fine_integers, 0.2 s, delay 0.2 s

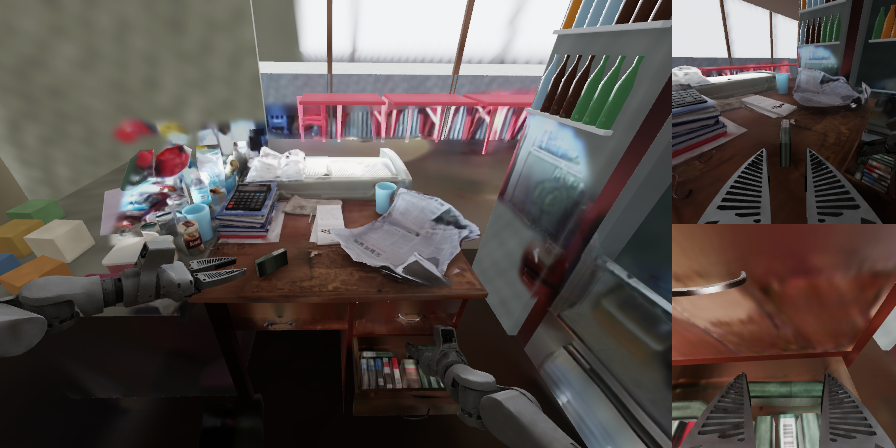R 547 -265 -224, 74 -4 -67, -6 -100 0, 99. L 585 278 69, 62 -72 -31, -75 -66 0, 49. Base. Camera 44 25 551, 84 -2 -54, -1 -100 1
54735,-26494,-22413,28488,-792,12674,9875,58516,27793,6895,20121,-9121,14599,4872,0,0,0

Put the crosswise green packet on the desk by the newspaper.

53823,-26312,-18547,27018,-671,15479,9655,58515,27776,6903,20106,-9114,14623,5038,9,-7,-6
